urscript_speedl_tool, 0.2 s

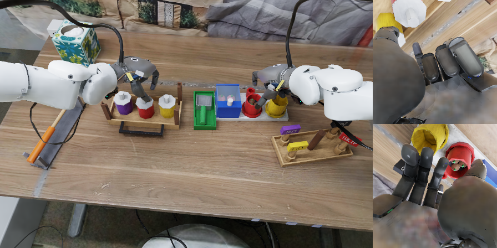R 231 688 549, -43 90 5, 8 -2 100, 75, tips -63 119 240, -63 213 238, -92 134 186, -105 129 162, -108 128 139. L -113 676 550, -5 100 6, 15 -5 99, 31, tips -72 140 219, -71 183 220, -36 153 135, -15 153 131, 1 157 123. Camera 786, 0 84 54, 100 0 0

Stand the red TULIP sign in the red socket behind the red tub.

speedl(in_tool([-0.127, -0.076, -0.106, -0.15, 0.00, 0.33]), a=5) # right
rq_move(80) # right
set_thumb([-0.004, 0.011, 0.000]) # right
set_index([-0.003, -0.007, 0.000]) # right
set_middle([0.000, 0.000, 0.000]) # right
set_ring([0.000, 0.000, 0.000]) # right
set_little([0.000, 0.000, 0.000]) # right
speedl(in_tool([-0.136, 0.031, -0.037, -0.10, -0.01, 0.02]), a=5) # left
rq_move(166) # left
set_thumb([0.000, 0.000, 0.000]) # left
set_index([0.000, 0.000, 0.000]) # left
set_middle([0.000, 0.000, 0.000]) # left
set_ring([0.000, 0.000, 0.000]) # left
set_little([0.000, 0.000, 0.000]) # left
